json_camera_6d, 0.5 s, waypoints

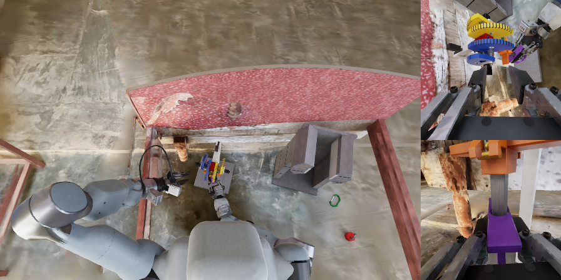R 2 183 1369, -30 -83 46, 95 -28 12, 22. L -103 167 1111, 66 -9 75, -23 92 31, 30. Camera 1549, 0 -40 -91
{"right": {"position": [0.002, 0.183, 1.369], "rotation": [-0.030, -0.474, -0.880, 0.953, -0.280, 0.118], "gripper": 0.022}, "left": {"position": [-0.103, 0.167, 1.111], "rotation": [0.719, 0.372, -0.587, -0.225, 0.924, 0.309], "gripper": 0.030}}

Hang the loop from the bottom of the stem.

{"right": {"position": [-0.006, 0.186, 1.366], "rotation": [-0.049, -0.459, -0.887, 0.768, -0.585, 0.261], "gripper": 0.000}, "left": {"position": [-0.103, 0.167, 1.111], "rotation": [0.719, 0.372, -0.588, -0.225, 0.924, 0.310], "gripper": 0.031}}
